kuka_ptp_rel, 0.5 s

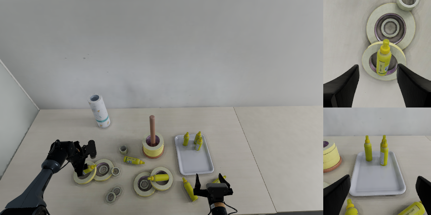R joints 0 1 2 5 19 -3, 181 -297 163, 96 -3 -27, -3 -100 0, 100. L joints -1 82 -55 -1 57 72, 284 292 142, 22 -1 -98, -93 -30 -20, 56. Camera -92 -54 963, 66 -4 -75, -4 -100 2

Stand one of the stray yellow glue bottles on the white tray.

L: PTP_REL {A1 -0.03, A2 7.34, A3 -1.56, A4 1.32, A5 1.32, A6 4.06}
L: GRIP(55.4)
